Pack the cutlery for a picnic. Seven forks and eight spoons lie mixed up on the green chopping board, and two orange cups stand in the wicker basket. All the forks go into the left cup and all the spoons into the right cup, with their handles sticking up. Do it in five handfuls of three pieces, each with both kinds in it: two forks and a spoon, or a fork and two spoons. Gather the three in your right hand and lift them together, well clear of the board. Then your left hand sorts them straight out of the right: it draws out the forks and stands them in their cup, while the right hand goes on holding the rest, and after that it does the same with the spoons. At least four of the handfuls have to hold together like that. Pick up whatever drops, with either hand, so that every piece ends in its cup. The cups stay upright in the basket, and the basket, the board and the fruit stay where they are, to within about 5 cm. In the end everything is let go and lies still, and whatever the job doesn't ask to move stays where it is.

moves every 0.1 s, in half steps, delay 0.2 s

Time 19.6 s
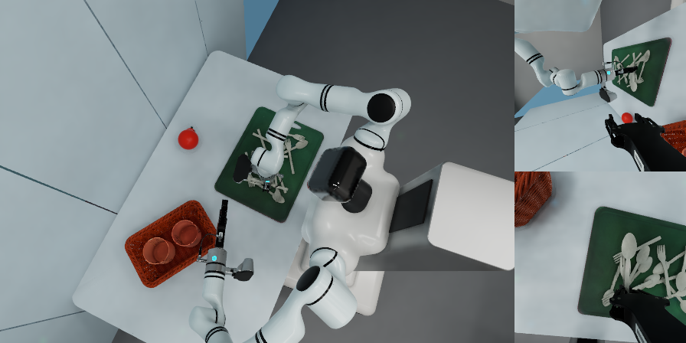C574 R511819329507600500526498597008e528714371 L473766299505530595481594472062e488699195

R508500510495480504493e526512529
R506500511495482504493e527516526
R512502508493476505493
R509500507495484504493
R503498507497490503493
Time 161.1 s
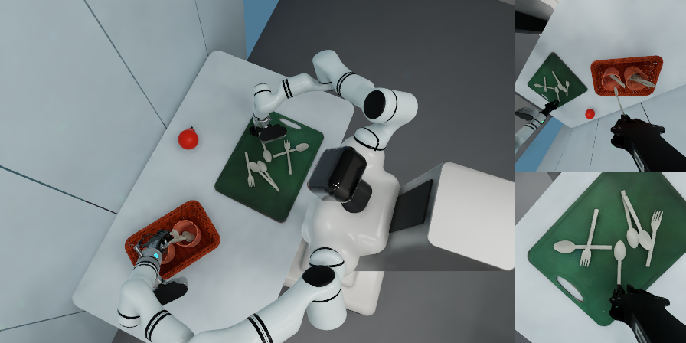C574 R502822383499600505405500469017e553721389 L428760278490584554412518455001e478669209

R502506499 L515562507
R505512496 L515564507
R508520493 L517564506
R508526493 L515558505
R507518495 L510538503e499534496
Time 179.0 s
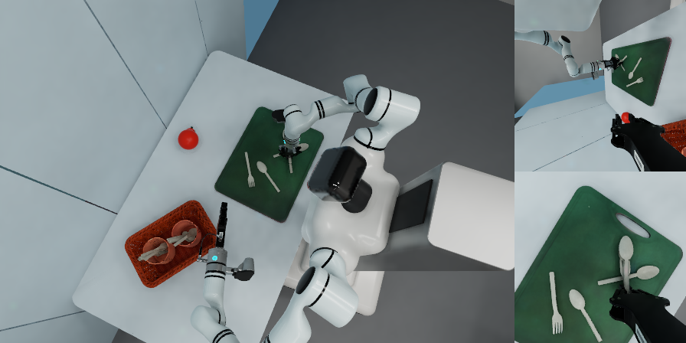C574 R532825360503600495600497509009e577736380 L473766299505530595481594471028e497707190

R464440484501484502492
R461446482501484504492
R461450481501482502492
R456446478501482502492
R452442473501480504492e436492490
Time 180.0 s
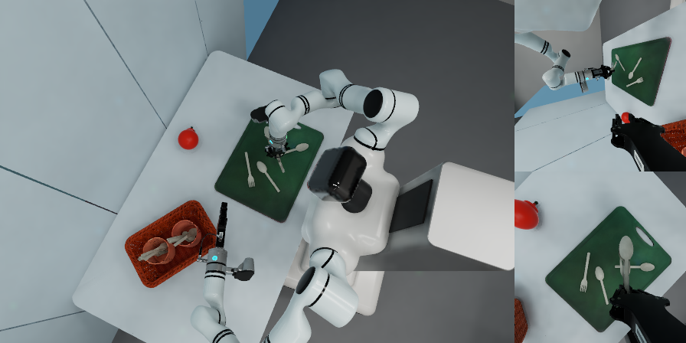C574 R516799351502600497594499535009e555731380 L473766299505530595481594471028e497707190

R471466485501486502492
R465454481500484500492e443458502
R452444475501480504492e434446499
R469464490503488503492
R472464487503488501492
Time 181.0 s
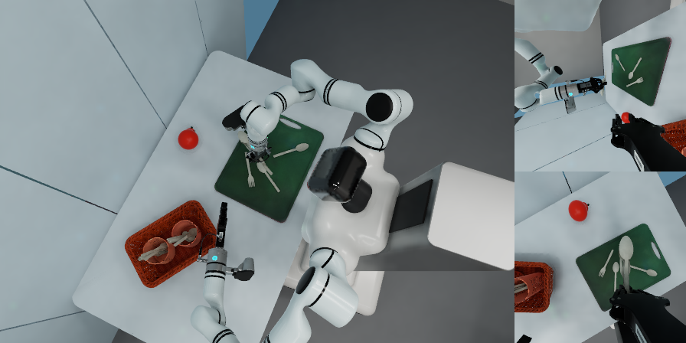C574 R499778342500600499581500559009e531713377 L473766299505530595481594471028e497707190

R461450481501486504492
R471462485501488502492e472452489
R477470489503490501492e478452493
R483480496501448502492
R493492498500404500492
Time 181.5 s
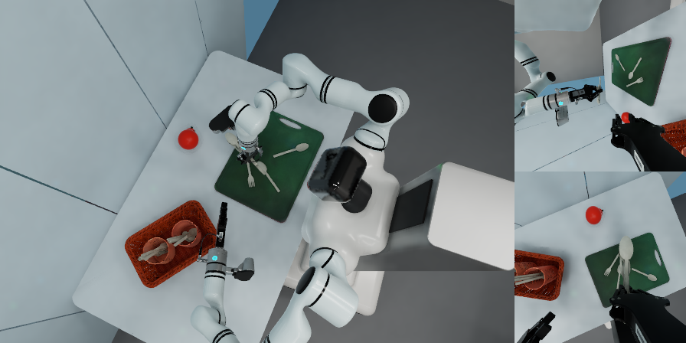C574 R492769338500600500573500568009e525703375 L473766299505530595481594471028e497707190

R498498501500398500492
R497498499501398502492
R498498501501396502492
R497496499500396500492
R498496501500396500492
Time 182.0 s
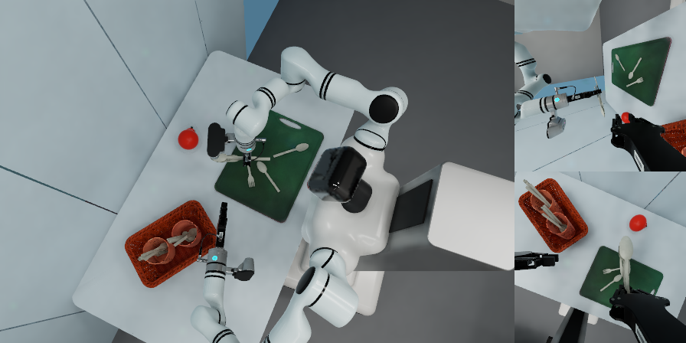C574 R492768338500600500483500598009e524698376 L473766299505530595481594471028e497707190

R498498501498396501492
R498498501498398501492
R498498501501398502492
R498498501501396502492
R499498498500396500492
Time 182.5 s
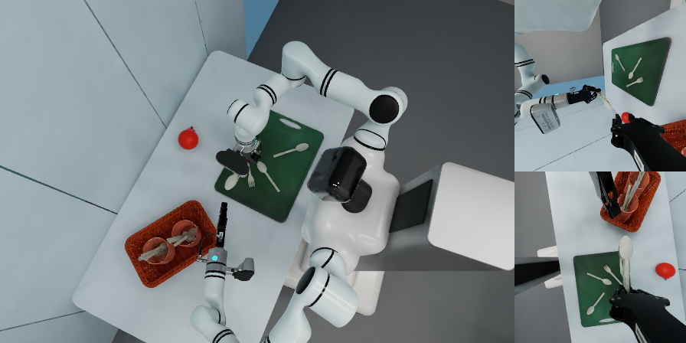C574 R491768338500600500407500536009e524695377 L473766299505530595481594471028e497707190

R500498500500398500492 L503500507503500497500
R498498501500398500492 L503500514505500496500
R498498501500396500492 L506500528510500492500
R498498501500398500492 L510500539514500491500
R498500501500398500492 L515500550517502489500
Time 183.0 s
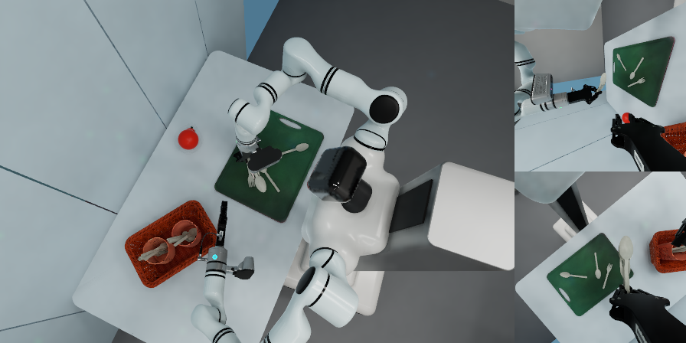C574 R492768337500600500421500438009e524692379 L473766301505527596483595474028e497710192

R498500501500398500492 L516498554520502486500
R500498500498406501492 L515498552518502487500
R500498500498420501492 L515498546517502489500
R498500501500438500492 L510498537514500493500
R500500500500446500492 L509496531511500494500
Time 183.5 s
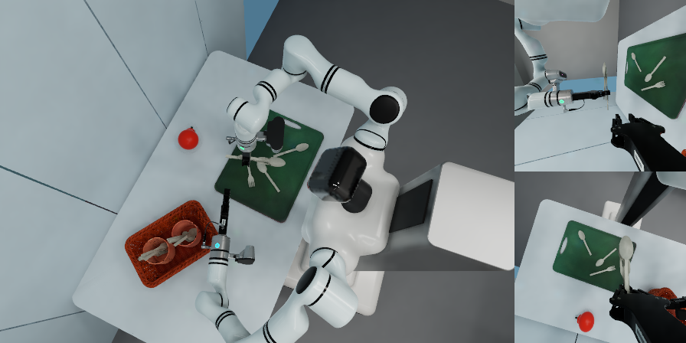C574 R492768338500600500503500400009e525691379 L476767313507512599493599489028e496721201

R499498498500448500492 L507496525509500495500
R500498500500458500492 L505496519507500495500
R498500501500466500492 L504498518506500498500
R500500500500470500492 L501498515506500498500
R500498500500480500492 L502498512
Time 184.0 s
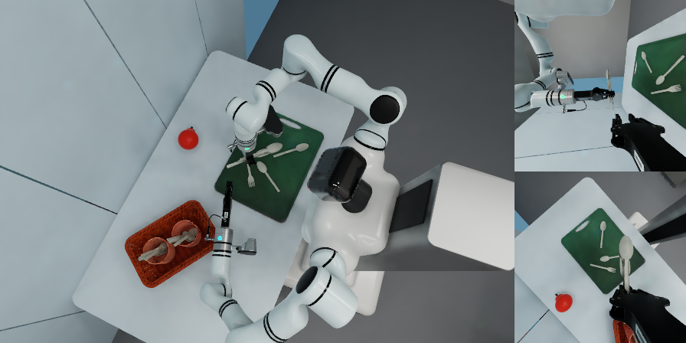C574 R492768338500600500546500411009e524690379 L477767318507505600498600495028e497727206

R500498500500460500492 L502496512506500498500
R500500500501434502492 L502498512
R498500501501434502492 L503498514505502496500
R498498501500464500492 L501498508
R498498501500494500492 L502496506
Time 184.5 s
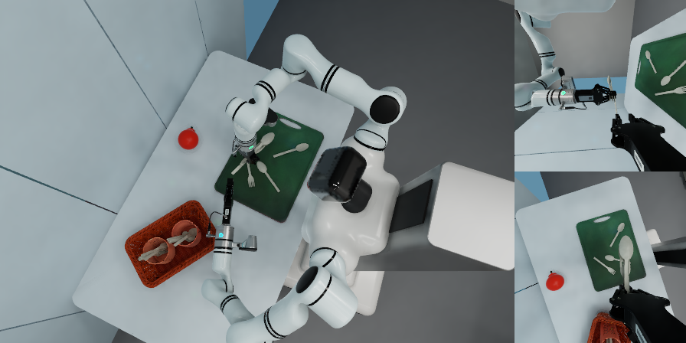C574 R492768338500600500581500441009e524690379 L478767321508501600500600499028e497729209

hold
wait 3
L502496506495500504500
L505492509490500508500
L511494513486500509500
L513498517484498508500
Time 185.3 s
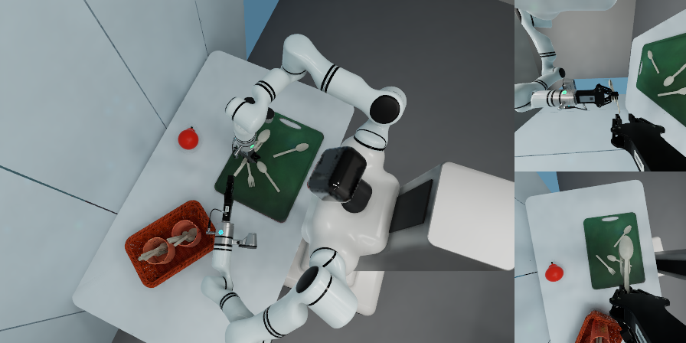C574 R492768338500600500582500443009e524689379 L479765323508503600498600497028e496728209

L508500510489500506500
L507506506
L508506510
L511500513
L509502512
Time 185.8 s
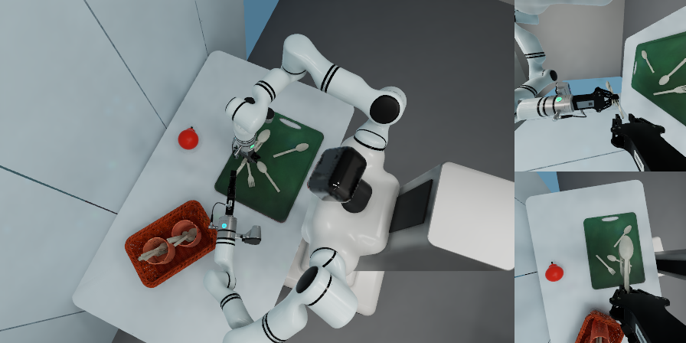C574 R492768338500600500582500443009e524689379 L481764326508511599494599490028e496725206

L511502511
L511502511
L508502510
L507502508
L506500504498500501473
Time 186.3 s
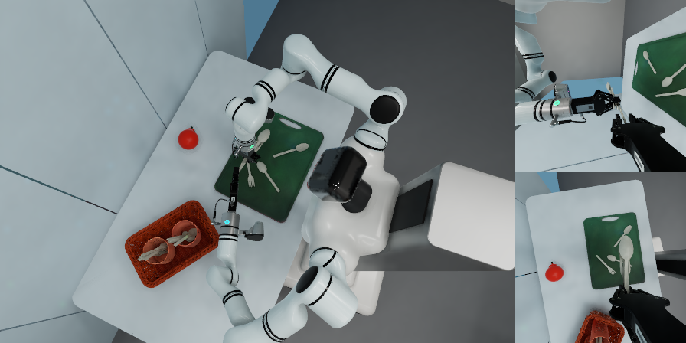C574 R492768338500600500582500443009e524689379 L483765329508511599494599490028e496726207

L505500502498500501473
L500502500500500500485
L499506498
L499506498
L499506496
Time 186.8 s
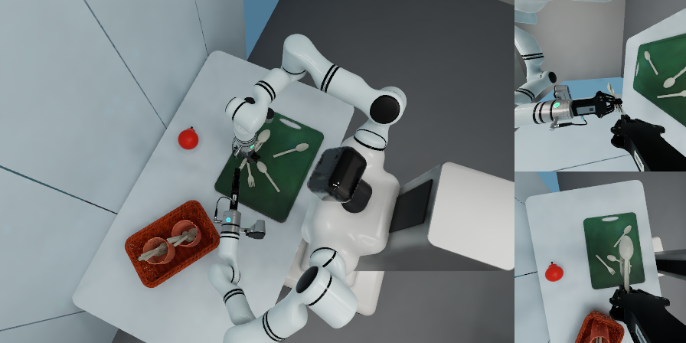C574 R492768338500600500583500444009e524689379 L484764330508510599494599490002e496726207

L499506496
L499504498
L499504498
L499504498
L499504498
L499504498
hold
R500500500500500500507
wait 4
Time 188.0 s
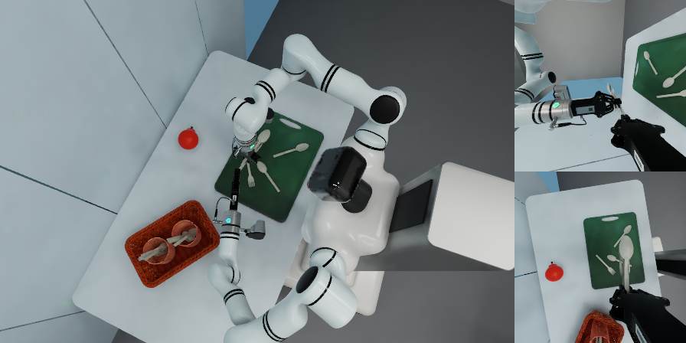C574 R492768338500600500583500444009e524689379 L484765330508511599494599490002e496727207

L501500502
L501502502
R500500500500500500508 L501506504
L501512504
L503520503
L503526503
L496512495498502505500
L491502486496502508500
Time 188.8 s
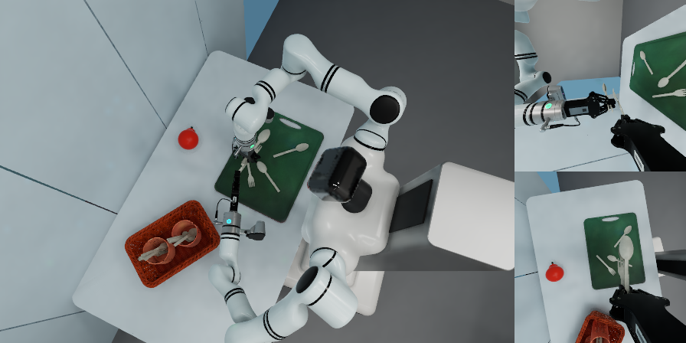C574 R491768338500600500583500444009e524689379 L483771329507513599493599488002e496727208

R501500497500500500490 L476496471492502512500
L470490460490504514500
R502500499500500500492 L465486458488504519500
R502500499500500500492 L466478460486504520500
R500500500500500500492 L463466463483504523500
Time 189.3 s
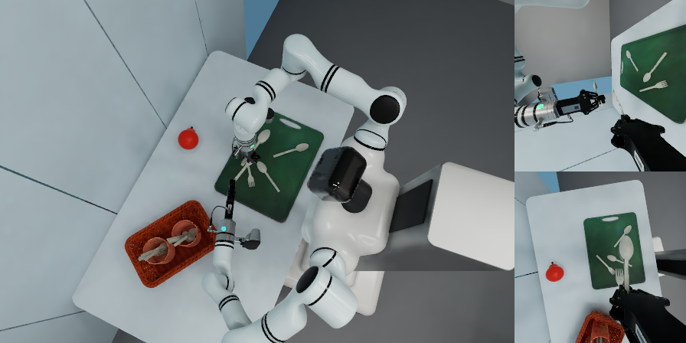C574 R492767338500600500582500443009e524689379 L477773320507524597481596478002e493720203

L459460466478506527500
L458452469477506530500
L460452468477506530500
L462454467477506530500
L460452468477506530500
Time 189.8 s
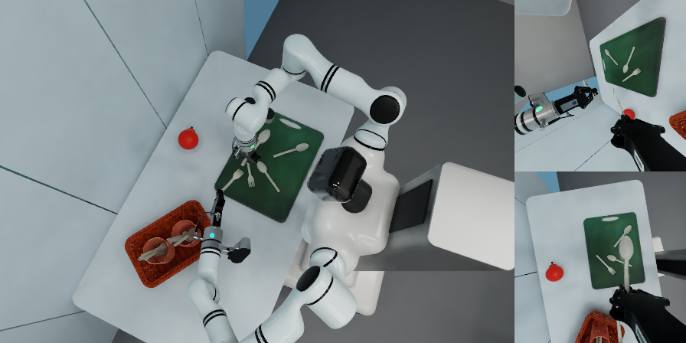C574 R492767338500600500582500443009e524689379 L467765310502544590459582461002e487699197

L460458468480506527500
L460464468481506524500
L463478469485504518500
L462482472490506514500
L462492467492504512500
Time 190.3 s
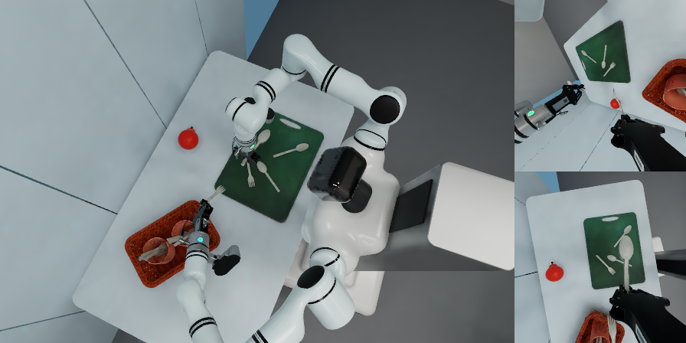C574 R492767338500600500582500443009e524689379 L455758300493560580441562448002e485679196

L462492467492504512500
L465492468491504510500
L463492469491504510500
L463492471491504510500
L463492471491504510500
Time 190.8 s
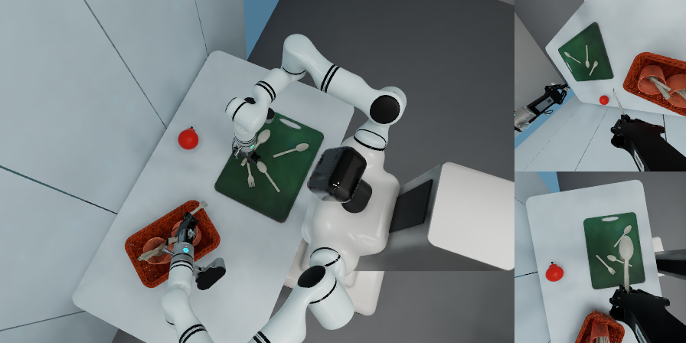C574 R492767338500600500582500443009e524689379 L444758289487567574433549444002e486673196

L463492471493504511500
L463492471493504511500
L465494470493502509500
L463492471491504510500
L463494471491504510500
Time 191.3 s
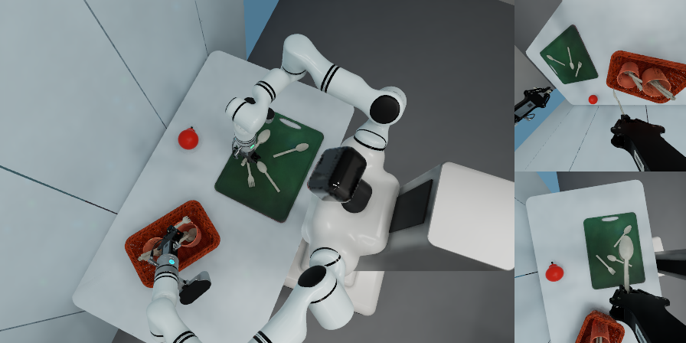C574 R492767338500600500582500443009e524689379 L432757279481571567428536441002e486671197

L462492474493504511500
L464494473493504509500
L464494473493504509500
L466494478493504509500
L472496483495504508500
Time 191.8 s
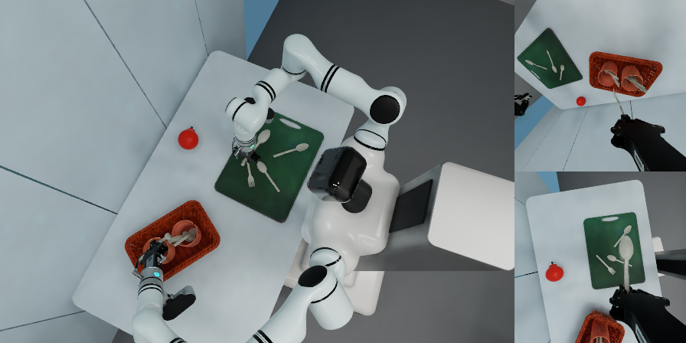C574 R492767338500600500582500443009e524689379 L420757268474575560424522439002e485671197

L483496494498504505500
L488496496499502503500
L489496498499504503500
L489496500499504503500
L495496504501502502500e496494508
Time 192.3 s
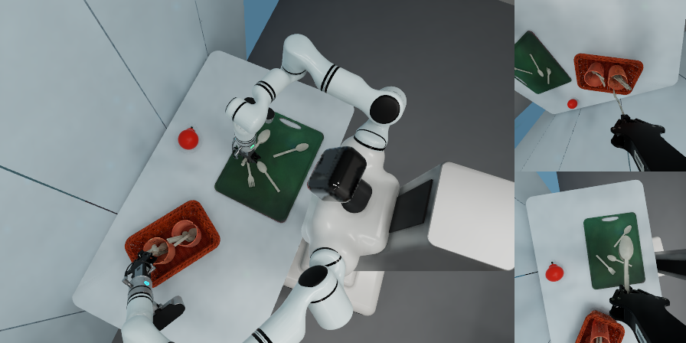C574 R492767338500600500582500443009e524689379 L413757261470577556422514439002e484671198

L498494507501502502500
L495490510
L495492510501502502500
L498496507
L498496507
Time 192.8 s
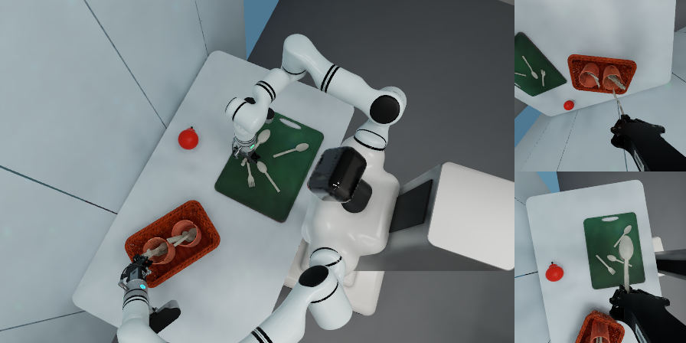C574 R492767338500600500582500443009e524689379 L410757259468577555421510439002e483671199

L499496509502504499500
L503496514
L506496517
L506496517
L506494517
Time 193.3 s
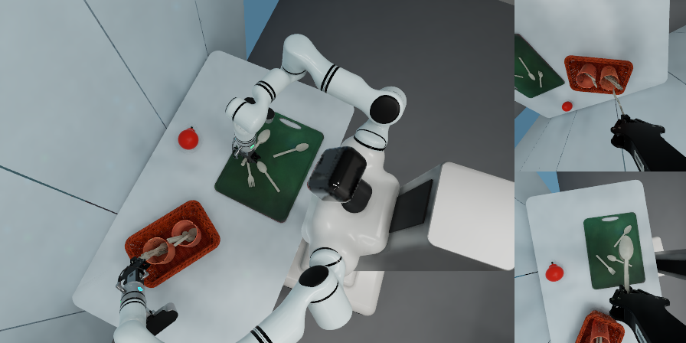C574 R492767338500600500582500443009e524689379 L409757257468578554421509439002e483671200

L506494517
L504496511
L505498507
L501500504
L501500502
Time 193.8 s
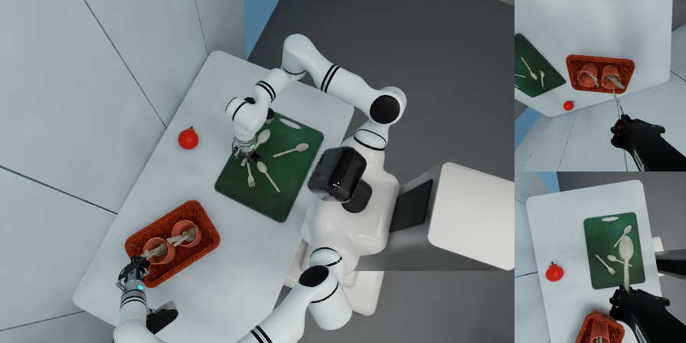C574 R492767338500600500582500443009e524689379 L410757259469577555420510440002e483672200

hold
hold
L499510503
L500522504
L500542506
L500556504
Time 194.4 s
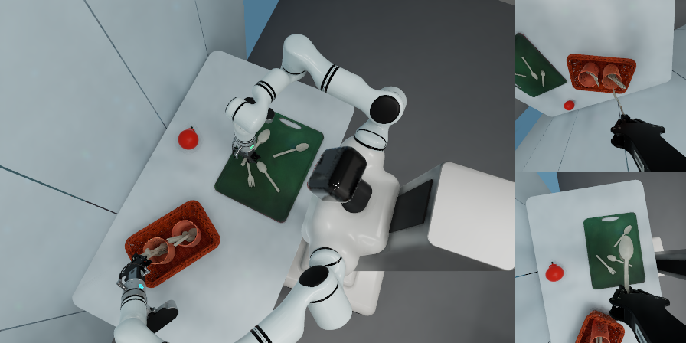C574 R492767338500600500582500443009e524689379 L410758261469577556420511441002e482674200

L502564506
L502564506
L502564506
L502564506
L503564507
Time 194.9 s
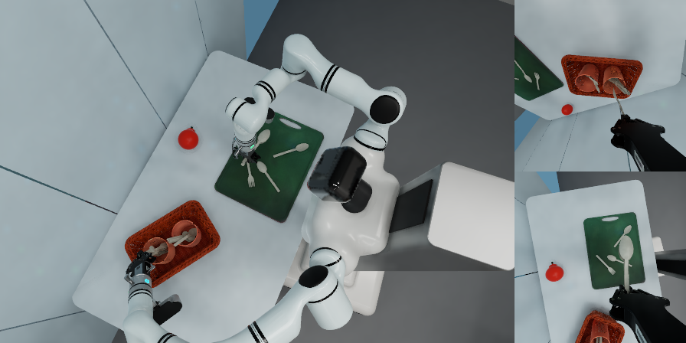C574 R492767338500600500582500443009e524689379 L409772263468577556420510441002e480682202

L503558507
L503540503
L503532501
L500532500
L501530502
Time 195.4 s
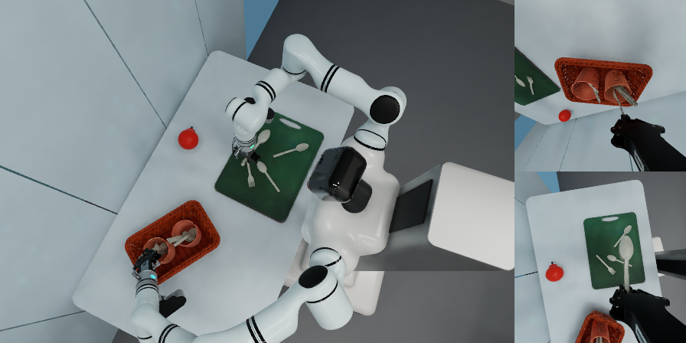C574 R492767338500600500582500443009e524689379 L409783265469577556420511441002e478691205

L501524502
L502520499
L501512497
L500512496
L499514496
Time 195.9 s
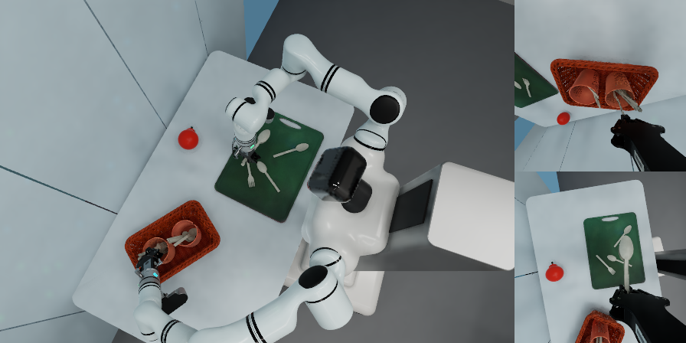C574 R492767338500600500582500443009e524689379 L409788266469577556420511441002e478695207

L499516498
L501514497
L502514499
L501510497498498501517
L501506497498498501517
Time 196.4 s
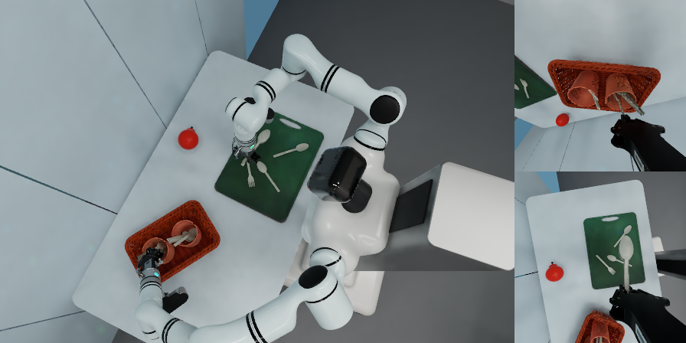C574 R492767338500600500582500443009e524689379 L409791267469577556420511441002e478697208

L502504493498500501512
L501504491
L502504493
L500502494
L500502496
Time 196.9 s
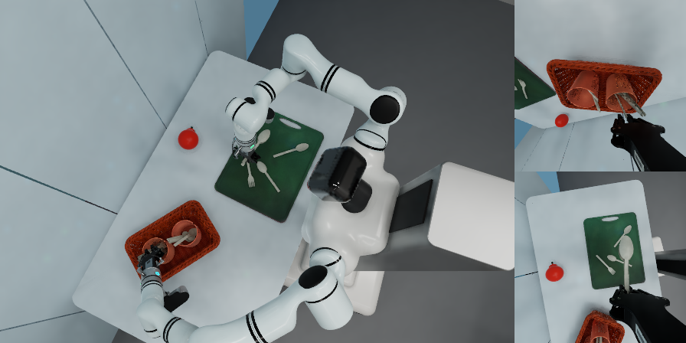C574 R492767338500600500582500443009e524689379 L409791267468577555421510440017e478697208

hold
hold
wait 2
L502488495500500500512
L505476492500500500512
L510454488500500500507
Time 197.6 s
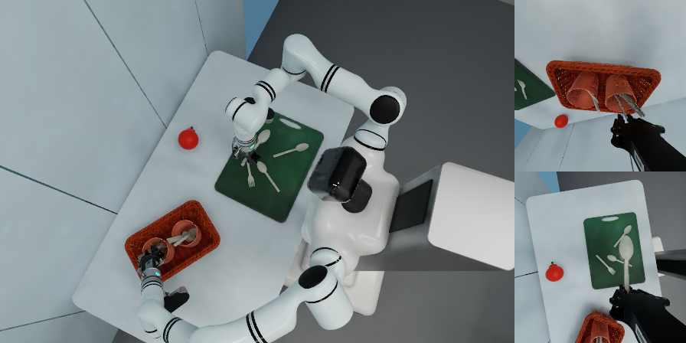C574 R492767338500600500582500443009e524689379 L410791266468577555420510440021e478695206

L517440489
L527434509
L541434529502498499500
L545448541508500493500
L539462541513498489500
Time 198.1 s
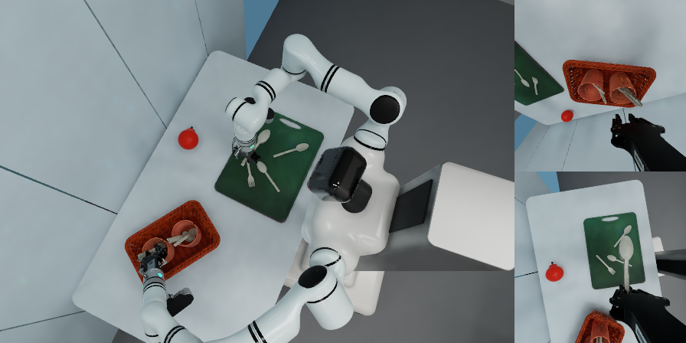C574 R492767338500600500582500443009e524689379 L418778268470577556421512440028e480684201

L544478543517498483500
L546484543519498478500
L546490538519496476500
L545490541519496478500
L545490541519498478500
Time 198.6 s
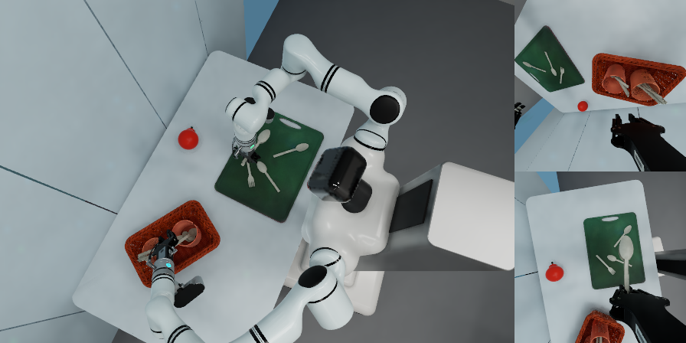C574 R492767338500600500582500443009e524689379 L429771278480573566426533441028e482681199

L548490542519498478500
L545488541519496478500
L548488542519496478500
L548488542519498478500
L548488542521498477500
